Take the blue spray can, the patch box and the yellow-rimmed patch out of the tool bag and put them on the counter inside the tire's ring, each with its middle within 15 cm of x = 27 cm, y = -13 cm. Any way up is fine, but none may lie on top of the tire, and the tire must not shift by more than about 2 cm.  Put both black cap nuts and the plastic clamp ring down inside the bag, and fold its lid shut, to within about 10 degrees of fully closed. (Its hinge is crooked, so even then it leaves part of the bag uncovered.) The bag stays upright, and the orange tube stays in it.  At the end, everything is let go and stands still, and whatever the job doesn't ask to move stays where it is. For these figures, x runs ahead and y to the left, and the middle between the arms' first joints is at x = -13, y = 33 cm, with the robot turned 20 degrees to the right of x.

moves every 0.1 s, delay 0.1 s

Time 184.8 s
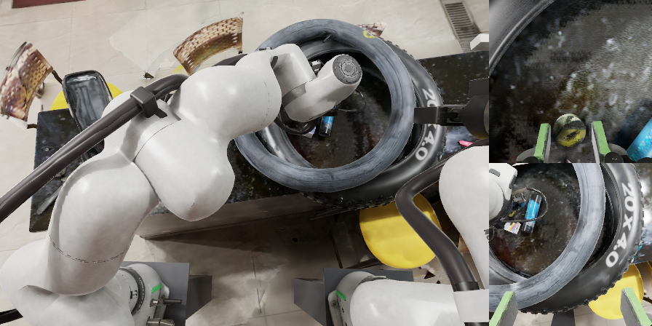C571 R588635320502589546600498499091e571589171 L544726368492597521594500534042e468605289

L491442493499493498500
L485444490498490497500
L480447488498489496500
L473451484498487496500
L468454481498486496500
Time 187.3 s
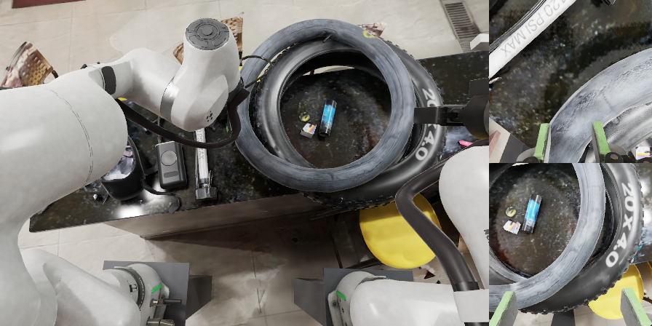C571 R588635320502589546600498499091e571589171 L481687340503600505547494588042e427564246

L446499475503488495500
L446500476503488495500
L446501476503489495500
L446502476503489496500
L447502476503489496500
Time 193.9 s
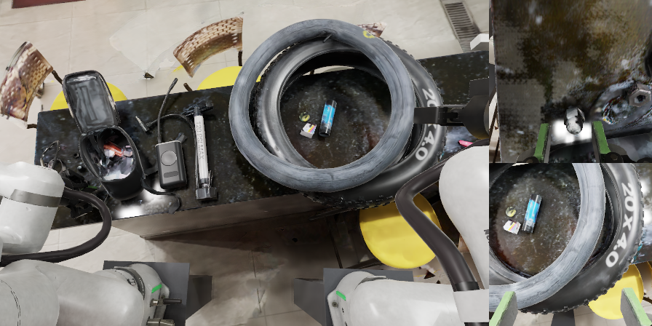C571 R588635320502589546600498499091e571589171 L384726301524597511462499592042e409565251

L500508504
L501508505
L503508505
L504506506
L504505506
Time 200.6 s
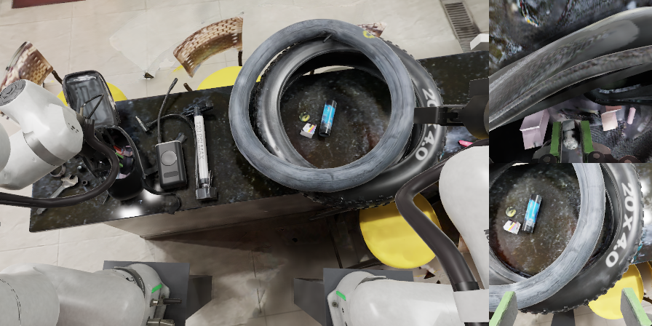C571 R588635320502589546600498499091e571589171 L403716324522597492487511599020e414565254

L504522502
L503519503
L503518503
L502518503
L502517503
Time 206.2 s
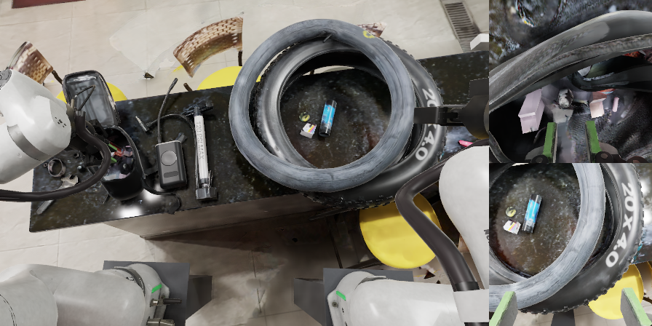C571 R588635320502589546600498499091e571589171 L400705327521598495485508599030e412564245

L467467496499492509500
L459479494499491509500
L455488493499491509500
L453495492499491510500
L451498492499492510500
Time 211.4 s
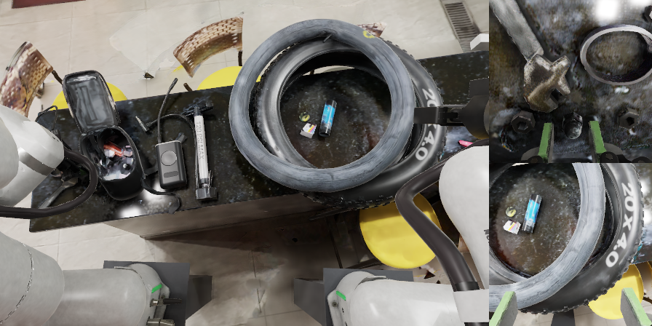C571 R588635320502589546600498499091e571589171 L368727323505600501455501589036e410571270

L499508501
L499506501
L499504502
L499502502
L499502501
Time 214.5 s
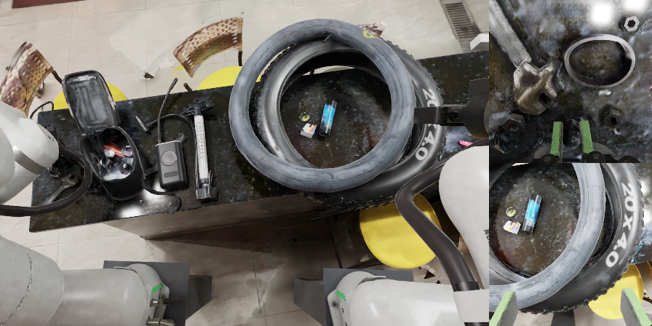C571 R588635320502589546600498499091e571589171 L365721326502600502455499590019e410569265

L518443491498500496490
L519445490498501497490
L524448490497502498490
L528452490496502498490
L537461491492505499490
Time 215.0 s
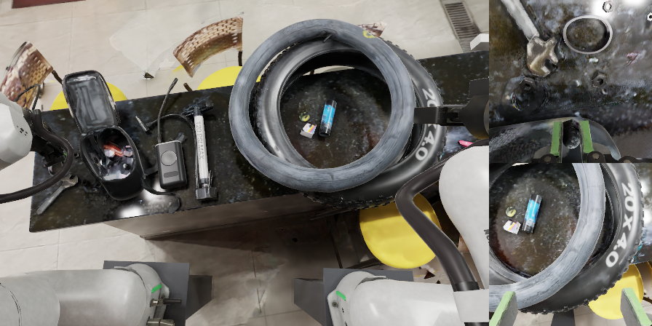C571 R588635320502589546600498499091e571589171 L369705327504600501458501591019e410564248

L543469494489508500490
L547479496488509501490
L546487497487510502490
L544493497486510502490
L542496496486510503490
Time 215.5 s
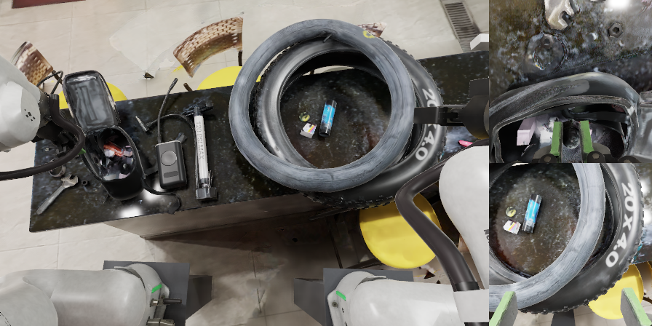C571 R588635320502589546600498499091e571589171 L387697328506599489470512595019e412563242

L534507494487508503490
L528518493489506503490
L516531489491503503490
L507539487493501503490
L501544488496499502490
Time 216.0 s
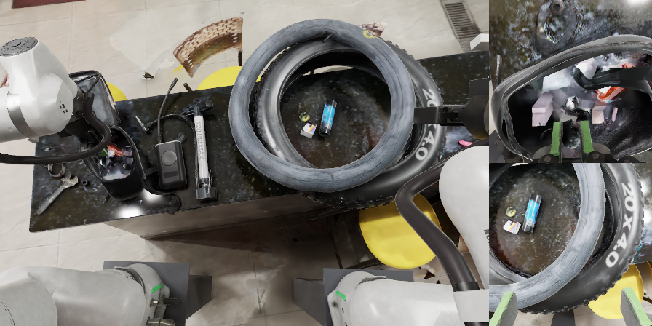C571 R588635320502589546600498499091e571589171 L398702327503598480479521596019e414564247

L500544488498498502490
L501534489
L501529490
L502524491
L502519492
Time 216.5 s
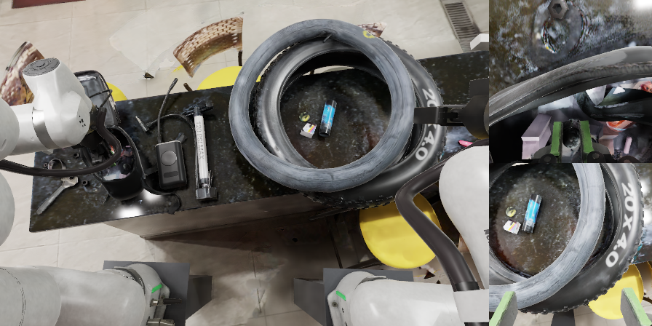C571 R588635320502589546600498499091e571589171 L398715324501597477478523595019e416566258

L502517492
L502515493
L503513493
L503509494
L503509494
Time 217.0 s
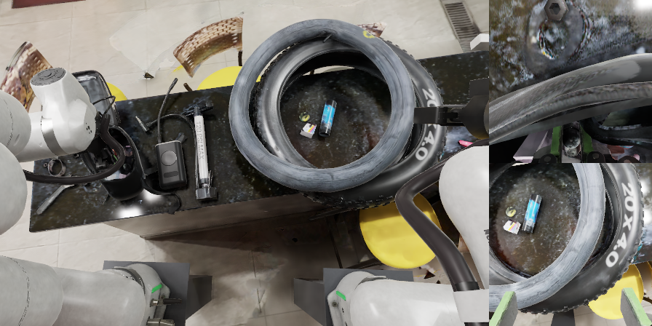C571 R588635320502589546600498499091e571589171 L397721323501597477477523595019e417568263

L503509494
L503509493
L503508493
L503508493
L503505494
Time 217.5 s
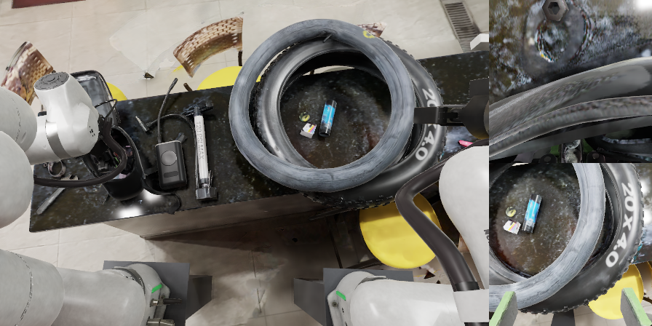C571 R588635320502589546600498499091e571589171 L397724322501597477477523595019e417568265

L503504495
L503502495
L503501496
L503500496
L503500496
L503500496
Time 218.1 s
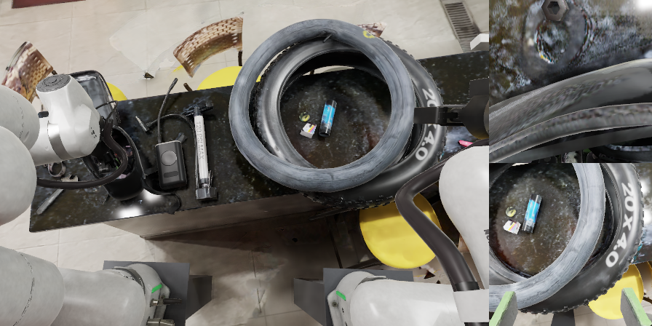C571 R588635320502589546600498499091e571589171 L398725322501597477478523595019e417569266

L502500497
L501499498
hold
hold
L500498500
L500498500
L500498500
L500498500
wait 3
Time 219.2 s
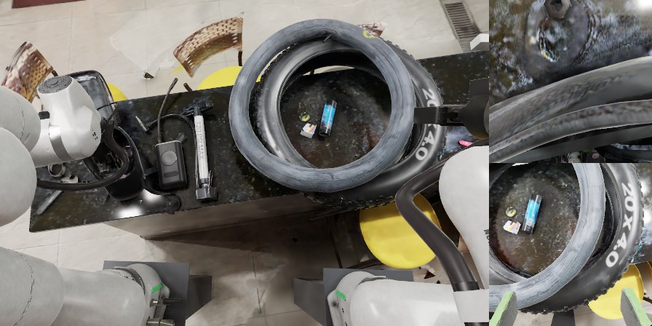C571 R588635320502589546600498499091e571589171 L398725321501597477478523595019e417569266

hold
hold
hold
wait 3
L500500500500500500514
L500500500500500500510
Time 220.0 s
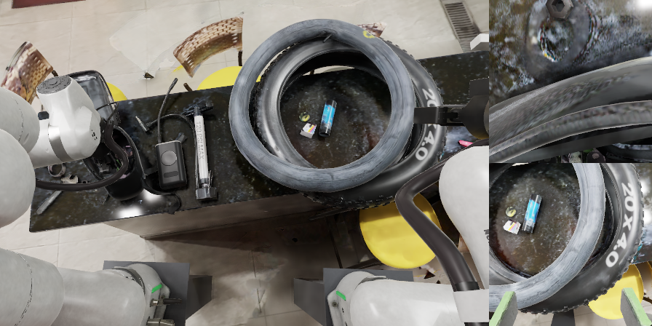C571 R588635320502589546600498499091e571589171 L398725321501597477478522595019e417568266

L500500500500500500510
hold
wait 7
L500489502
L500478505
L499465507
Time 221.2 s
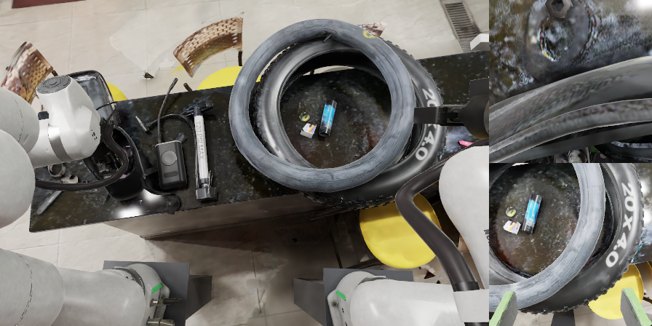C571 R588635320502589546600498499091e571589171 L398724321502597478477522595029e417568264

L498455508
L497449510
L496448510
L492449509500503501500
L488450508501505501500
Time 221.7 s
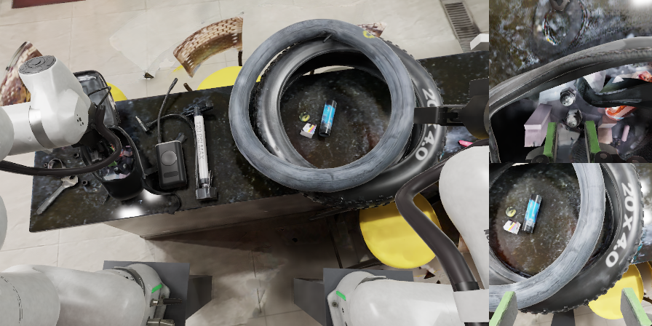C571 R588635320502589546600498499091e571589171 L399708326503598479478521595029e415565252

L475460503502506501500
L464469498503508502500
L454481493504509501500
L449490489503509501500
L448495486503509501500
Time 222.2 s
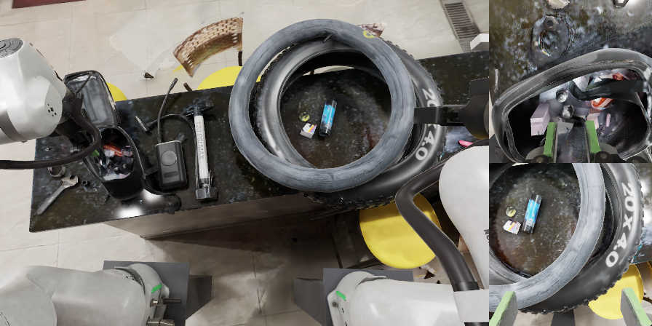C571 R588635320502589546600498499091e571589171 L389697326502599485483515597029e412563242

L449498487504509501500
L449500489505509501500
L449500490506510502500
L449500491506510502500
L449500491506510502500
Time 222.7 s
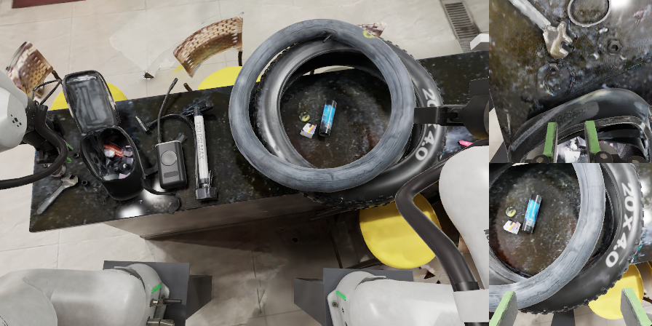C571 R588635320502589546600498499091e571589171 L372697322502600491491509599029e410563238

L449500491506510502500
L448501491506510502500
L450509491505509502500
L452517492505509502500
L463530495503507502500
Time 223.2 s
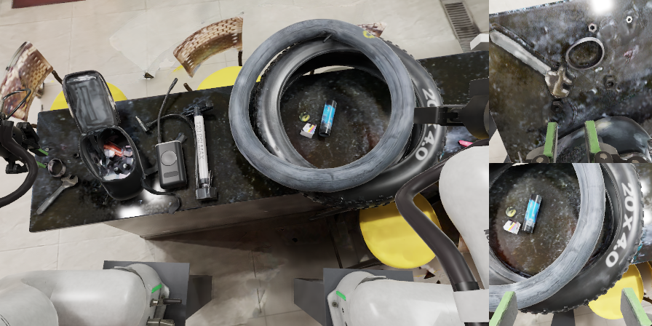C571 R588635320502589546600498499091e571589171 L356697319502600500499500600029e408564239

L472542497501505502500
L481547499498504502500
L485546501497503503500
L487541502497503503500
L488530502497503504500
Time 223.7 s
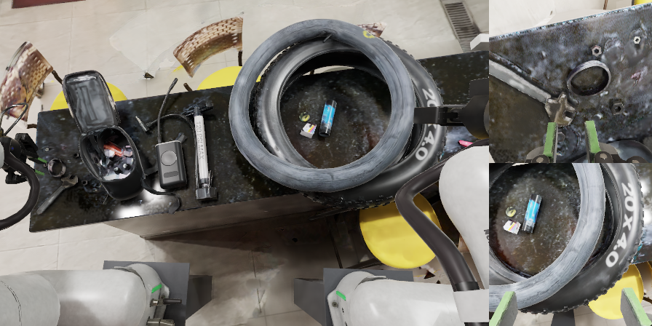C571 R588635320502589546600498499091e571589171 L352710317503600502501498600029e407565250

L489525503497503503500
L490520504498503503500
L490518505499503502500
L490517505499503502500
L490517504499503502500
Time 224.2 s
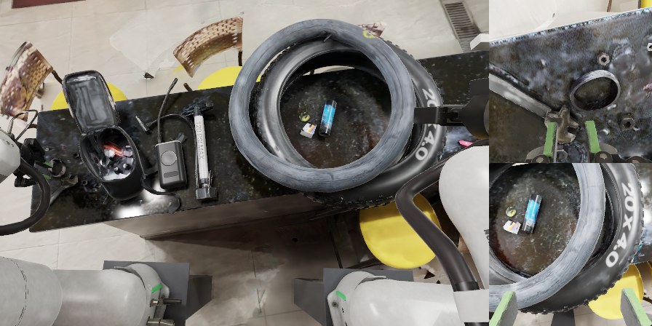C571 R588635320502589546600498499091e571589171 L352716317502600501501499600029e407567259

L489517503498503502500
L489516503498503502500
L488515503498503502500
L489512503499503502500
L489510503499502502500
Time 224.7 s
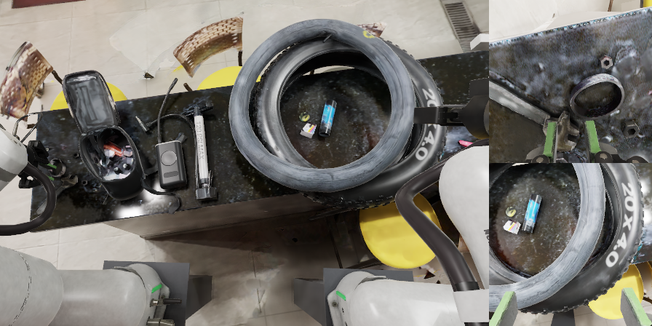C571 R588635320502589546600498499091e571589171 L352720317502600501501499600029e407569263

L490508503499502502500
L490506504499502502500
L490506504499502501500
L491506504499502501500
L492506503
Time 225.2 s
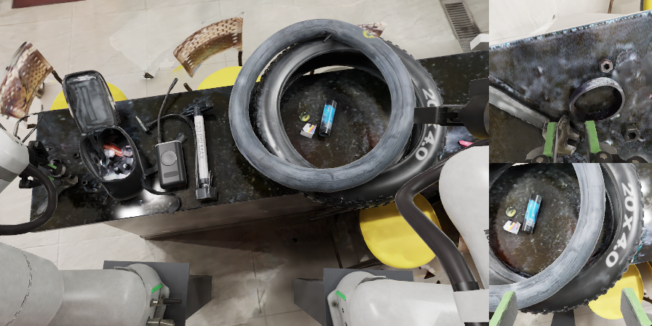C571 R588635320502589546600498499091e571589171 L351720317501600501502499600029e407569265

L494505501
L496503501
hold
hold
L501498500
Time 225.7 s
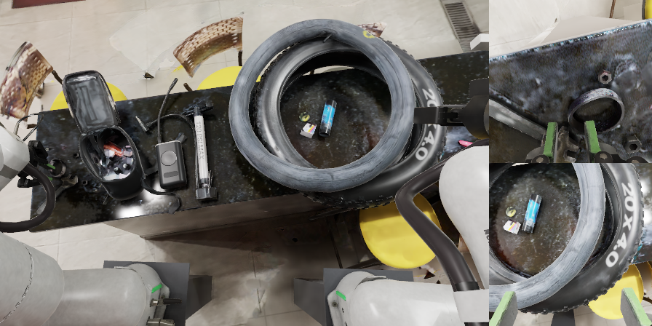C571 R588635320502589546600498499091e571589171 L349722318500600499503501600029e407571268

L502498500
L502498500
L502498500
L502498500
L502498500
L502498500
L502498500
L502498500
L502498499
L502499499
L502499498
L502500498
L501500498
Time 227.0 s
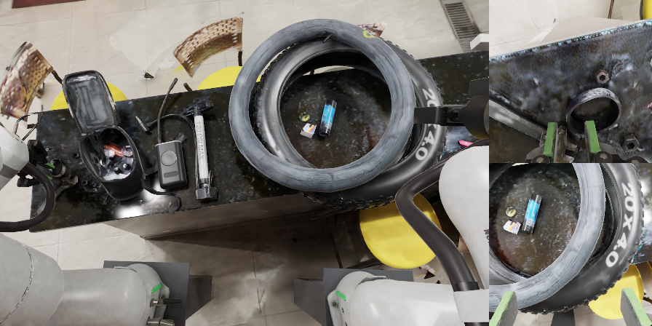C571 R588635320502589546600498499091e571589171 L349722318500600500503500600029e407570268

hold
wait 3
L499504500500502501500
L498508500500503501500
L498513500
L498516500
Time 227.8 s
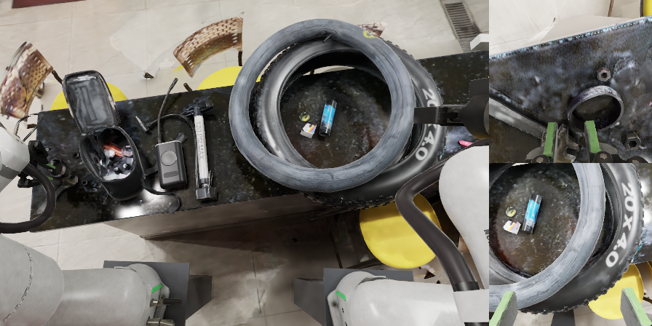C571 R588635320502589546600498499091e571589171 L349722318501600501504499600029e407570268

L497516500
L496517500
L496517501
L496516501
L495516502
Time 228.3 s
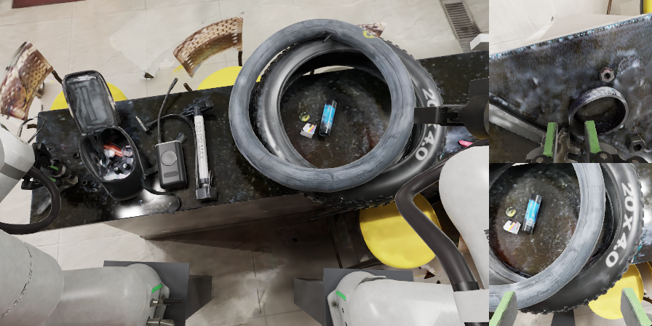C571 R588635320502589546600498499091e571589171 L350725317501600501505498600029e406572270

L495516502
L494515502
L494515503
L494513503
L494511504
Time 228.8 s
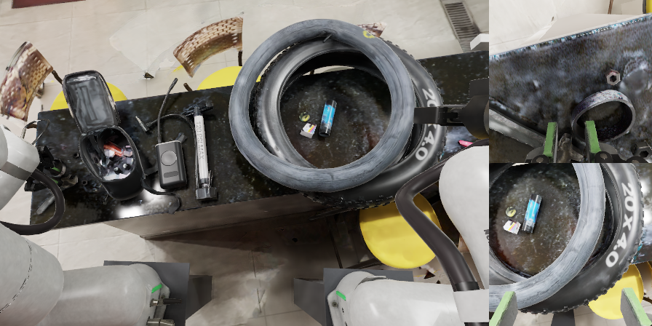C571 R588635320502589546600498499091e571589171 L350727317501600501505499600029e406573272

L494510504
L494509505
L494508505
L494508504
L496506503
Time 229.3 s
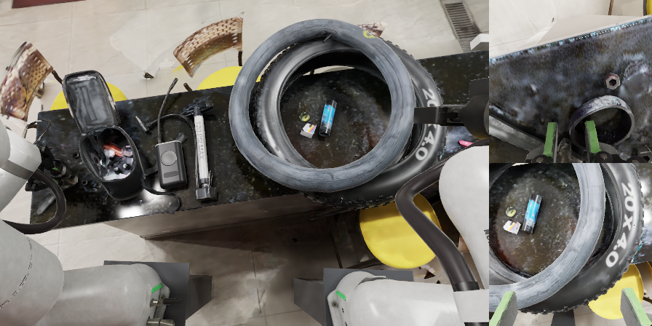C571 R588635320502589546600498499091e571589171 L349729318500600501505499600029e405574274

L497504501
hold
hold
L501497500
L501497500
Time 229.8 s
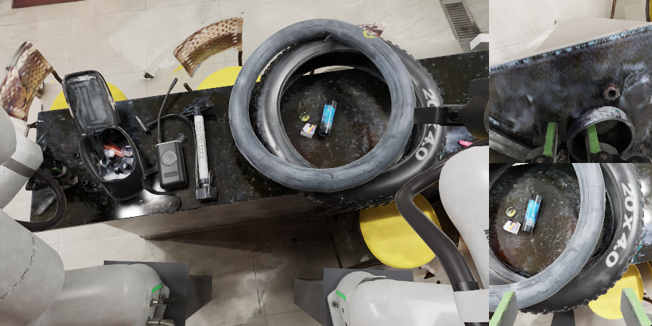C571 R588635320502589546600498499091e571589171 L348730318499600500506500600029e405575276

L502497500
L502497500
L502497500
L502497500
L502497500
L502497500
L502498499
L502499498
L502500498
L502500497
L501500498
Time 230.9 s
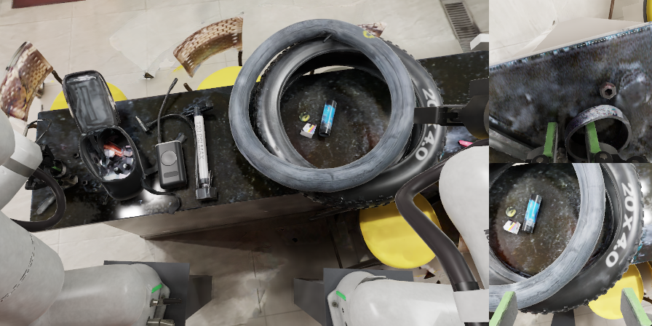C571 R588635320502589546600498499091e571589171 L348730318499600500506500600029e405575276

hold
hold
hold
hold
L500500499500500500471
L500500499500500500471
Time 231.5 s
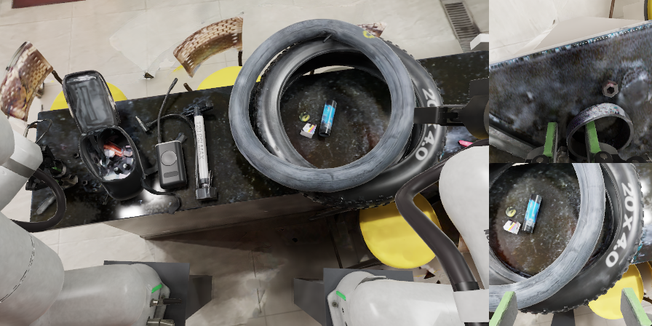C571 R588635320502589546600498499091e571589171 L349730318500600500506500600027e405575275

L500500500500500500474
L500500500500500500483
L499500500500500500492
L499500500500500500492
L499500500500500500492
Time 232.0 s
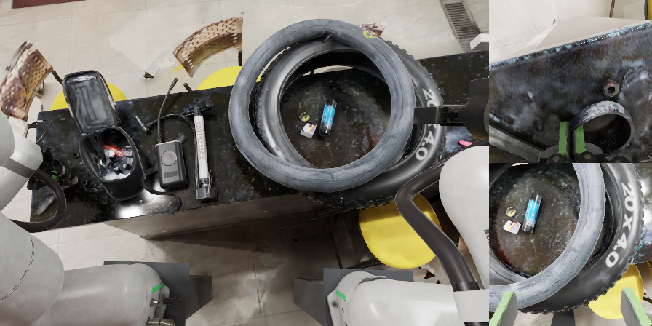C571 R588635320502589546600498499091e571589171 L349730318500600500506500600008e405574274

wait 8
L500488501
L500477501
L505464501499498499492
L514456501499495498492
L525454502500491496492
L533455502501487496492
L537457502501485495492
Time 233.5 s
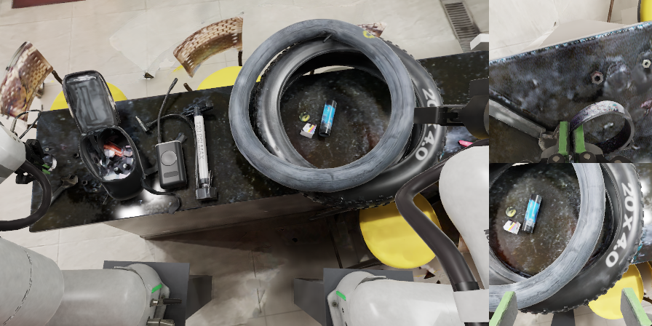C571 R588635320502589546600498499091e571589171 L349716320499600500501500600008e407569262

L538459501501484496492
L539460502501483496492
L540461502500483496492
L543465503500482496492
L545469504500482496492
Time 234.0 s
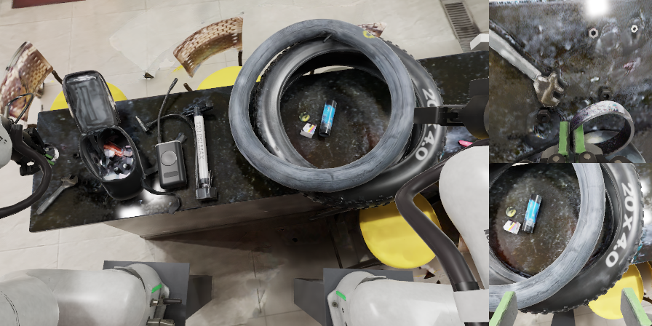C571 R588635320502589546600498499091e571589171 L360704321503600502484499599008e408564244

L548475505500482497492
L548480504500482498492
L549487503499483498492
L548492503499483498492
L548497503498483498492
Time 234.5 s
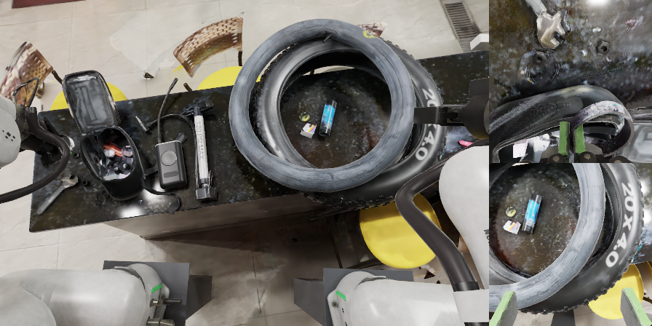C571 R588635320502589546600498499091e571589171 L378695325507600505462498593008e409564231

L549499504498483498492
L550505506499486498492
L551509507499490498492
L544521508500493499492
L537530509500495500492
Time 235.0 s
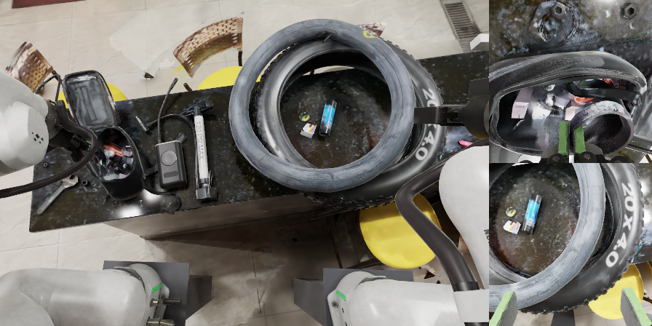C571 R588635320502589546600498499091e571589171 L395696327509599505450500587008e411564230

L526541508500496500492
L516548507499497501492
L508541507498497501492
L505539507
L503535509
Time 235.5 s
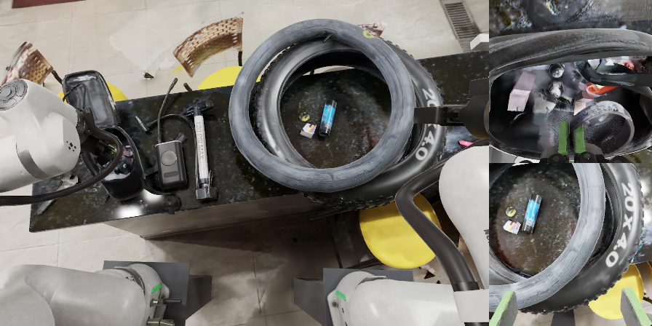C571 R588635320502589546600498499091e571589171 L402706327510599506448500585008e412563238

L502527509
L502524510
L503521512
L503519512
L503518512
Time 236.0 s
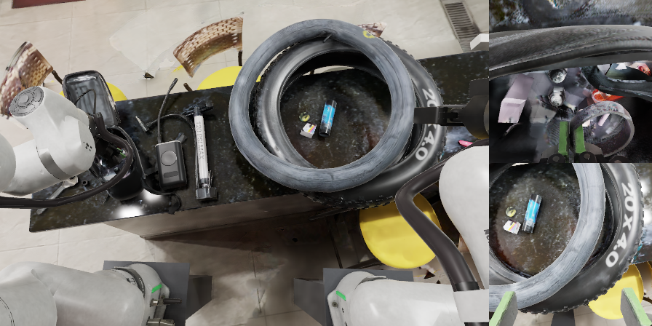C571 R588635320502589546600498499091e571589171 L405714329510599505447501585008e415564249

L502517511
L502516511
L502516510
L502517510
L501515509
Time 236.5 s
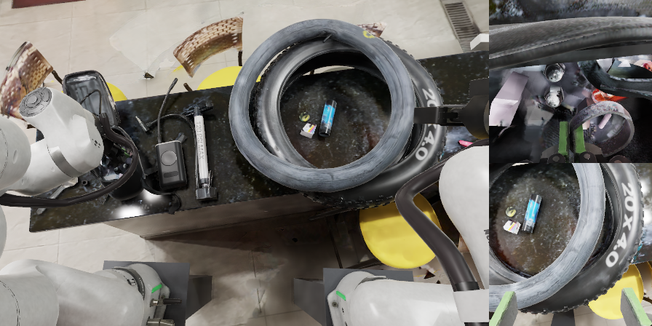C571 R588635320502589546600498499091e571589171 L406717330510599505447501585008e416565253

L500513508
L500510508
L500508507
L500507507
L500507507
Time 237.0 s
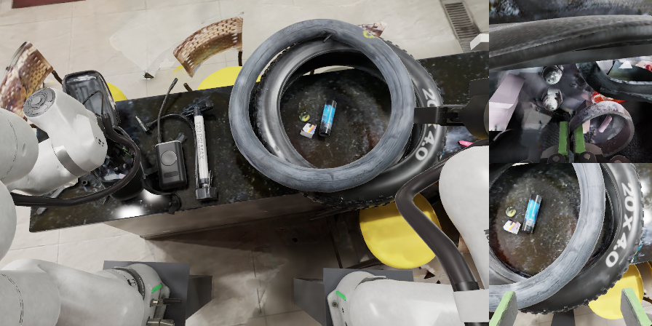C571 R588635320502589546600498499091e571589171 L406718330510599505447501585008e417565257

L500507506
L500506504
L499504502
hold
hold
